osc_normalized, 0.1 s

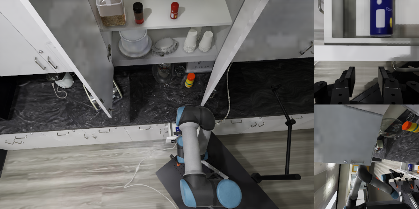R 385 -130 -43, 18 -12 -98, -56 -83 0, 30. Camera 242 220 1552, 31 -25 -92, -62 -78 0

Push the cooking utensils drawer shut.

[0.003, -0.001, 0.003, 0.000, 0.000, 0.000, 0.28]
